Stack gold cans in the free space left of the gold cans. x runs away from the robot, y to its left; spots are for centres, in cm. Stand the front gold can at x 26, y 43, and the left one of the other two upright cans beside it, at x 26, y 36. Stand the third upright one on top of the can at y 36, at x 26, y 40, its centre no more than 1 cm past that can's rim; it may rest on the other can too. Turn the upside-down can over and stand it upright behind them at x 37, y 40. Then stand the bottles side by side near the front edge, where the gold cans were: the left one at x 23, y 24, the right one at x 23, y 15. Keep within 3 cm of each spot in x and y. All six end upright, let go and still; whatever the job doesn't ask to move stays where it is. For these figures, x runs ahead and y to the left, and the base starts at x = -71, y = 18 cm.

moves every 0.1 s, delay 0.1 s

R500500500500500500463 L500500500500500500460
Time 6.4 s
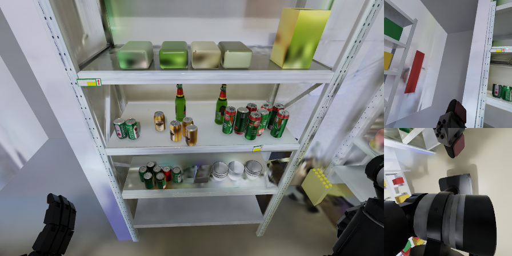C536 R618652306499585552503552415117e594641285 L379649307500560580500580440122e314618206 E500536

R500500500500500500463 L500500500500500500460
hold
hold
hold
hold
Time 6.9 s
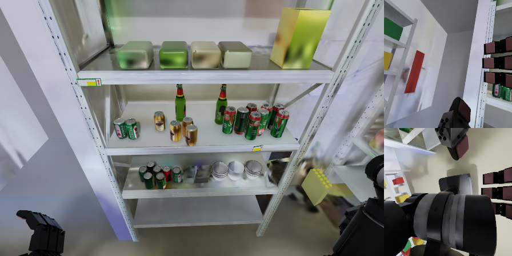C536 R618652306499585552503552415081e594641285 L379649306500560580500580440082e315619206 E500536

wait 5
L499499504501497496500e505508501
L498497515502489486500e519527506
L498499524502482475500e536547513
L502505525500479467500e549555518
L508512521498479467500e554552520
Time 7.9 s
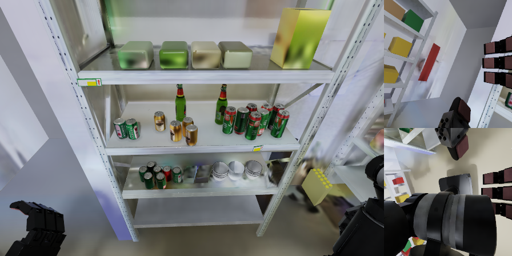C536 R618652306499585552503552415081e594641285 L378649314500559581534576445083e325631210 E500536

L514515515496483472500e551541520
L513511508497490482500e533524513
L506504503499497493500e513508505
hold
hold
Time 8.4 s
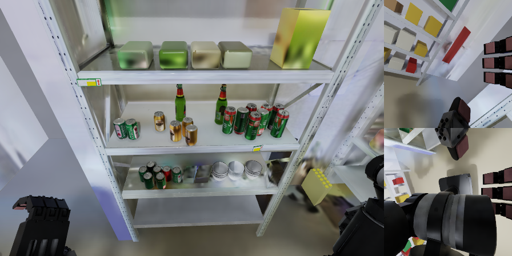C536 R618652306499585552503552415081e594641285 L382654319504562578569556453083e343647217 E500536

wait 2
B505501501
B510502503
B515502504
B519503505
B520504505
B521504505
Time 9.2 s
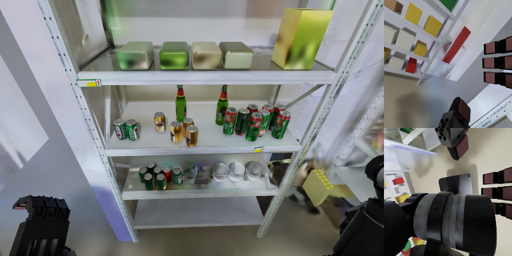C536 R618652307499585552503552415081e594641286 L382654320504562578569555453083e343647217 E500536

B521505506
B521505506
B521505506
B521505506
B521505506
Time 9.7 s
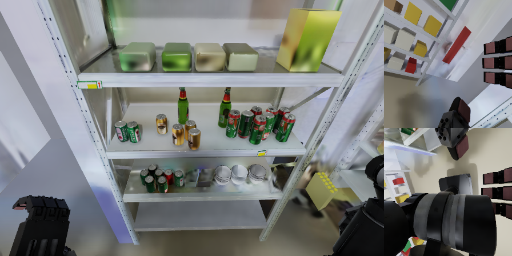C536 R623653309498585552505552415081e600642288 L387655318502562578570555454083e350648215 E500536

B521505507
B521505507
B521506507
B521506506
B521506506
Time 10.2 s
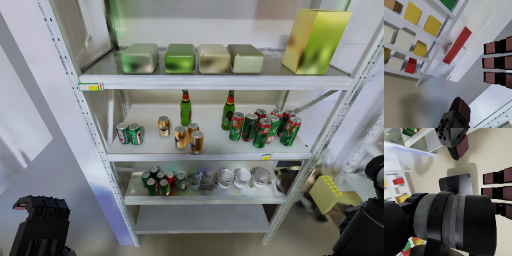C536 R616653305499585552503552415081e593642284 L381654319504562578568555453083e341647217 E500536

B521505506
B521505506
B521505506
B521505506
B522505506
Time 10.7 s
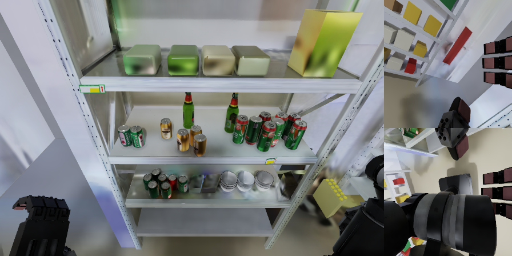C536 R619652306499585552503552415081e595642286 L383654321504562578568555453083e344647219 E500536

B522505507
B522505507
B521506507
B521506507
B521506506
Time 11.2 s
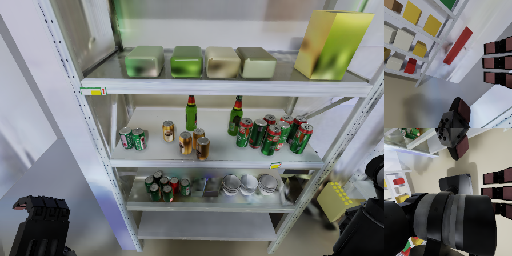C536 R619652308498585552504552415081e595641287 L383654319503562578569555454083e345647216 E500536

B521505506
B521505506
B521505506
B521505506
B521505507
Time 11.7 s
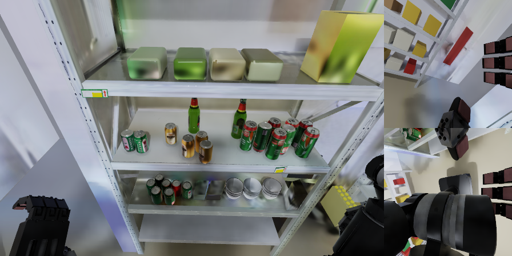C536 R618652308499585552504552415081e595641287 L383654319503562578569555454083e345647217 E500536

B521505507
B521505507
B521505506
B522506506
B522506506
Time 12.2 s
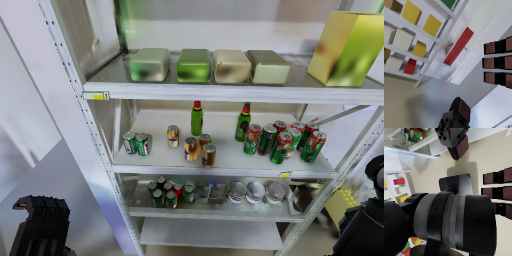C537 R618653306499585552503552415081e595643285 L383655319503562578569555453083e344648216 E500536

B522506506
B521505507
B521505506
B521505507
B521505506
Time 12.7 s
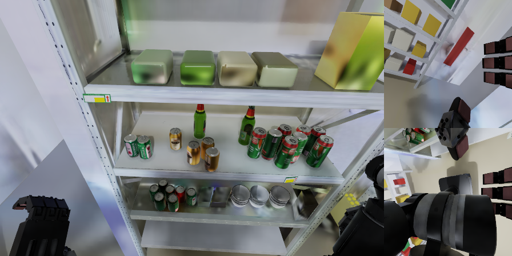C537 R620655309499585552503552415081e597644288 L385657322504562578569555453083e346650220 E500536

B521505506
B521505506
B521505506
B521505506
B522505507
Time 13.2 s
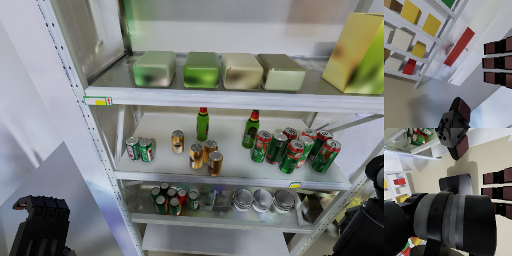C536 R616653310499585552504552415081e592642289 L380655322503562578569555453083e342648219 E500536

B522506507
B522506507
B521506507
B521505506
B521505506
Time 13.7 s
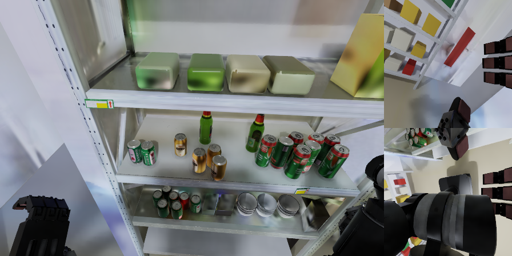C536 R618651308499585552503552415081e594640287 L382653320503562578569555453083e344646218 E500536

B521505506
B522505506
B522505506
B522505506
B521505506
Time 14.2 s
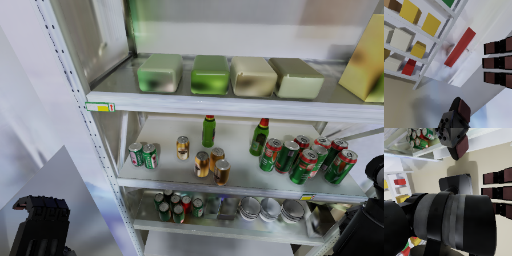C536 R616647306499585552503552415081e593637285 L381649319504562578569555453083e342642217 E500536

B521505507
B521505507
B521505507
B521505507
B522505506
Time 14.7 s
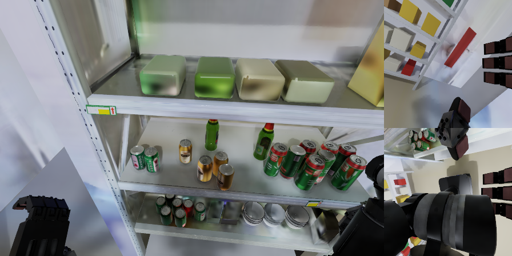C536 R618651307499585552503552415081e594640286 L382653320503562578569555453083e343646218 E500536

B522505506
B522506506
B522506506
B521506506
B521505506
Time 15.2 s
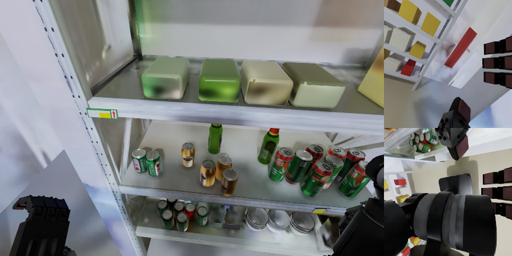C536 R621653304499585552503552415081e597643283 L385655318504562578569555453083e346648215 E500536

B521505506
B516504505
B512504504
B507503503
hold
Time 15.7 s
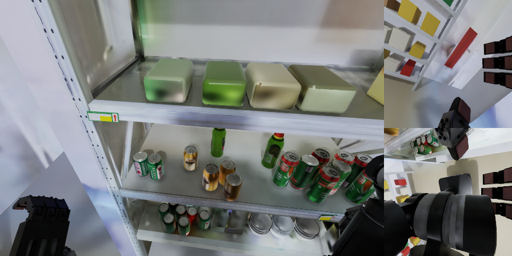C536 R616652305499585552502552415081e592641284 L380654320504562578568555452083e341647218 E500536

hold
hold
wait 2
L508500504500502500500e502502504
L529501516499507499500e508507516
L558499531498514498500e515513531
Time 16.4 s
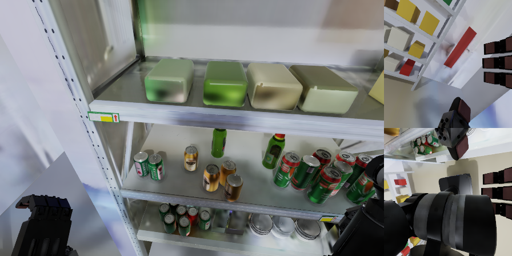C536 R616652305499585552502552415081e592641284 L384654322507562578567555450083e342648221 E500536

L585491540499521497500e522516546
L608480540501527497500e527515558
L625467532504532499500e531510566
L634454518507536500500e533504572
L634445499509538501500e534496573
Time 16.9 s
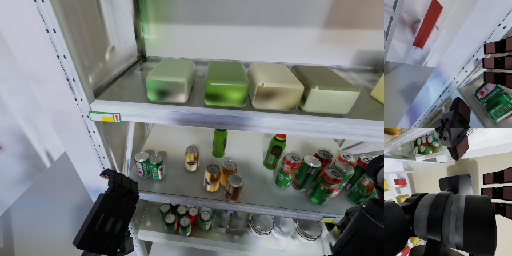C536 R616652305499585552502552415081e592641284 L441644339545561565535555424083e356654248 E500536

L623441479512537502500e533489569
L605444465513534502500e531484562
L584454458512529502500e527482552
L558467462510521502500e521484538
L531482476506512501500e512490522
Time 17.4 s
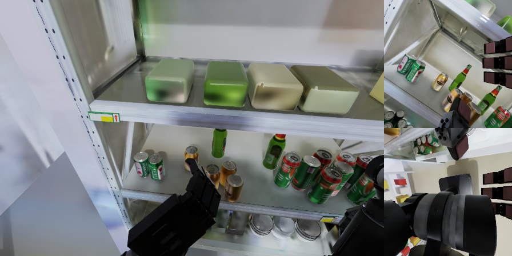C536 R616652305499585552502552415081e592641284 L498617324576553538484571432083e371648280 E500536

L510493491502505500500e504496508
L502498499
hold
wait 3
L501503505498499500500e502499502
L504510520492498500500e506496507
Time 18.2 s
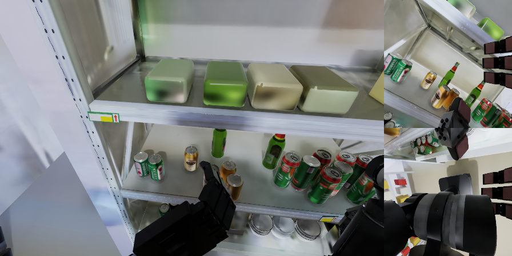C536 R616652305499585552502552415081e592641284 L504614320578552533479573435083e374645286 E500536

L508518539484497499500e511492514
L510523553478496498500e515488519
L510525560474494497500e518485523
L510523562470493494500e521481525
L510518557467493491500e522479525
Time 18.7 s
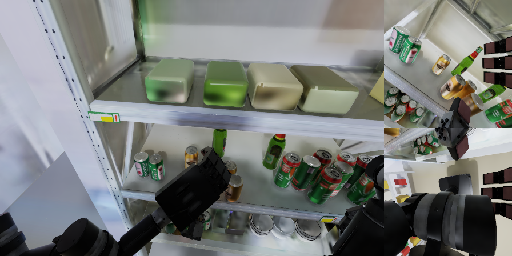C536 R616652305499585552502552415081e592641284 L509626346579559516488541410082e382639295 E500536

L511512550467493490500e522477524
L512506541468494488500e521477522
L512499531471494488500e519478519
L510496523476495490500e516481515
L510494514482497491500e512485511
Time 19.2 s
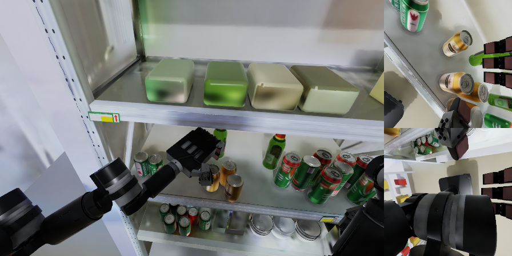C536 R616652305499585552502552415081e592641284 L515632368589544493501482402082e393628306 E500536

L506496507489498494500e507491506
L502498503497499499500e503497502
hold
hold
hold
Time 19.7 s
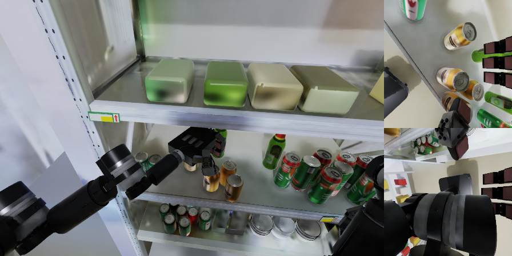C536 R616652305499585552502552415081e592641284 L517630371592537490502469405082e396625309 E500536

hold
L502505500499501499500
L505509501
L503513501
L501514500
L500514500
L500514499
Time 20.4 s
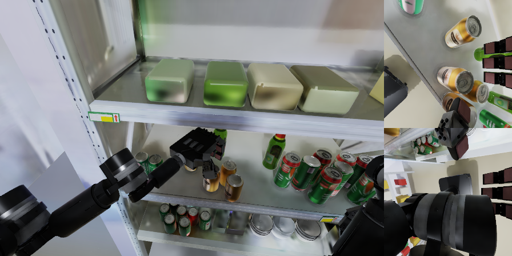C536 R616652305499585552502552415081e592641284 L518636372593536489501468405083e396627307 E500536

L500512499e502510490
L500512500e503511489
L500513499
L500514499
L500514500
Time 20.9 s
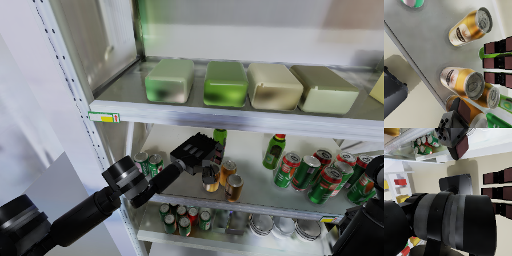C536 R616652305499585552502552415081e592641284 L518643371593536489501468405083e397631302 E500536

L500512500
L501509503500500500490
L502507506500501500490
L501504504500500500475
L500501501500500501473e503503496
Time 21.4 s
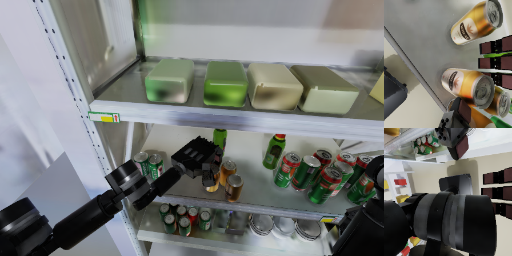C536 R616652305499585552502552415081e592641284 L519648373593536489501468405061e397633301 E500536

hold
hold
hold
hold
L500479500
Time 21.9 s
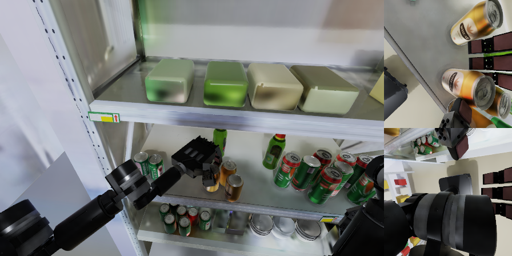C536 R616652305499585552502552415081e592641284 L519648373592537488501468405046e398633301 E500536

L500459500
L500453501
L500454501
L500473500
L500492500
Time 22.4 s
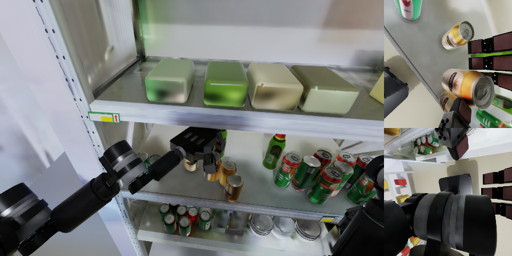C536 R616652305499585552502552415081e592641284 L519629373592537488501468405046e397625308 E500536

hold
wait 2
L480497506499496497500e488509494
L432492518497487492500e460523484
L395490524497481491500e440529474
L411493517499484494500e451522476
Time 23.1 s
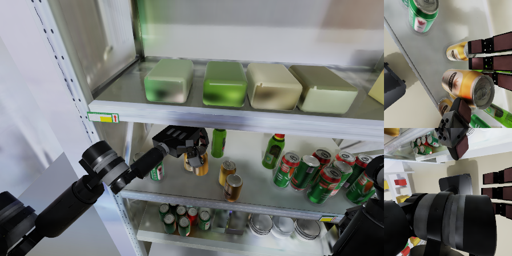C536 R616652305499585552502552415081e592641284 L499625378596529500511465407046e389629305 E500536

L461498506500493498500e479509488
L493500500
hold
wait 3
L496519510501499503500e499504496
L488556525502497509500e499510489
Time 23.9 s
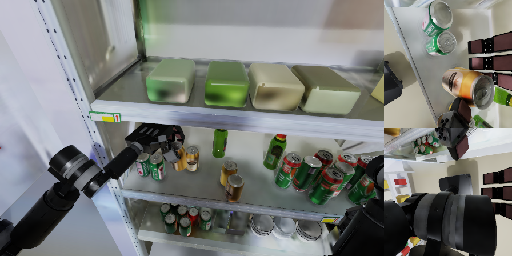C536 R616652305499585552502552415081e592641284 L483625382596527510519465408046e378635299 E500536

L486565523501497511500e500511488
L493532509500498506500e501505495
L499505501
hold
hold
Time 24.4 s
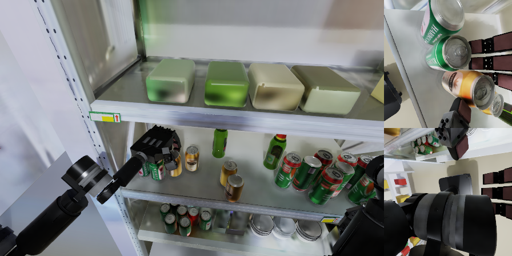C536 R616652305499585552502552415081e592641284 L479643389592537514526469409046e378638296 E500536

hold
L502506501
L503512503499501500500
L502510502
L500505501
L500504500
L500502500500500500529
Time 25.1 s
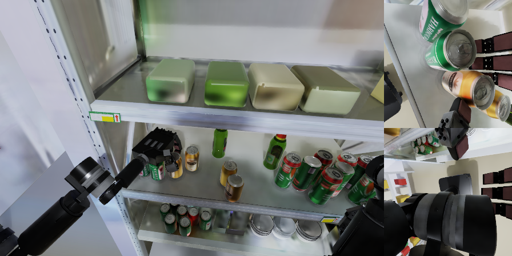C536 R616652305499585552502552415081e592641284 L479647390592537513525468409046e378638295 E500536

L500501500500500500529
L500500500500500500507
hold
hold
hold
